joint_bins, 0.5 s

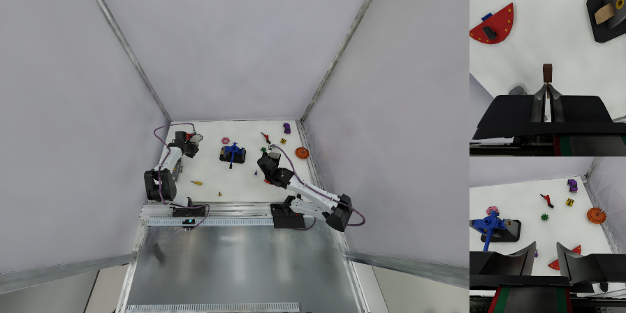R joints 49 58 44 -27 52 34, 262 -189 201, 90 -17 -41, -18 -98 0, 45. L joints 2 89 64 -34 13 34, 360 296 114, 49 -22 -84, -55 -83 -11, 5. Camera -146 2 970, 49 1 -87, -1 -100 -2

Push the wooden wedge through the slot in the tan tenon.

128 128 128 128 127 127 133 112 88 98 140 144 174 0
